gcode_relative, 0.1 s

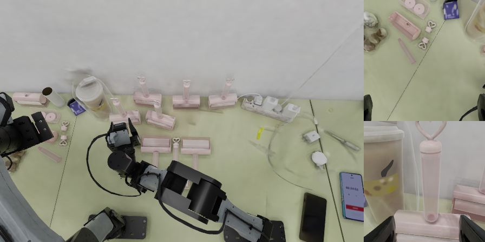R 341 241 108, 95 30 -7, 30 -96 -1, 59. L 216 410 314, 36 30 -88, 52 -85 -8, 98. Camera 57 11 811, 39 1 -92, 3 -100 0

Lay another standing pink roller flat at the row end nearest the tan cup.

T1 G91 G1 X8.8 Y2.5 Z-0.8 A0.0 B0.0 C0.0 S60.3
